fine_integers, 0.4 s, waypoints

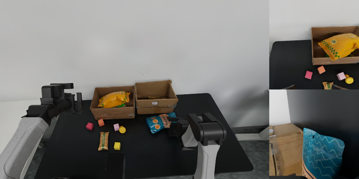R 418 -233 41, 84 4 -54, -54 -1 -84, 73. L 340 299 315, 76 -1 -65, 0 -100 1, 74. Camera -76 -43 887, 70 4 -72, 2 -100 -4
41757,-23315,4144,-16328,15804,-8568,7327,33964,29877,31522,28435,70,13128,7370

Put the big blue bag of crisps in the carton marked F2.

42450,-23577,4493,-16330,15579,-8627,7349,33956,29876,31504,28440,68,13118,7370
